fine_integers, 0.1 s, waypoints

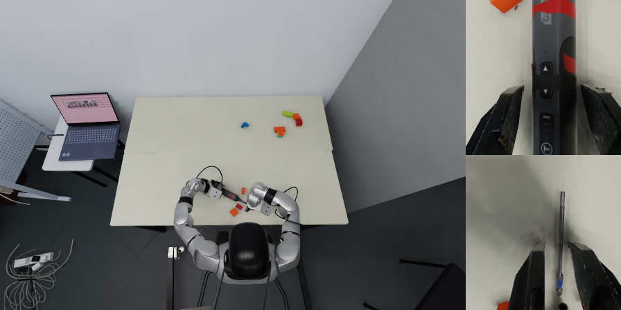R 227 -45 12, -1 -5 -100, -88 47 -1, 19. L 306 118 21, 4 -64 -76, -82 41 -39, 46. Camera 33 35 1114, 40 2 -92, 1 -100 -2
22741,-4463,1228,15965,-26632,602,1907,30561,11824,2077,12725,-23927,9039,4626

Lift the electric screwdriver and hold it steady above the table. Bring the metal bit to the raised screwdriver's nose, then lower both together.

21885,-5519,6994,15988,-26544,264,1952,31016,13243,7574,12728,-23924,8801,4704
